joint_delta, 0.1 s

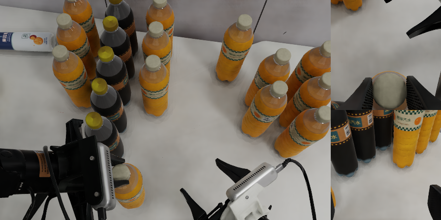R joints 46 67 -10 0 -31 -3, 208 -85 195, 61 69 -39, 75 -66 -1, 81. L joints -43 63 -52 -23 45 38, 181 61 285, 24 -64 -73, -93 -36 1, 29. Camera 80 -32 865, 35 6 -93, 15 -99 0

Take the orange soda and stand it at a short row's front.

R537511478778484323498 L588393560526550462487
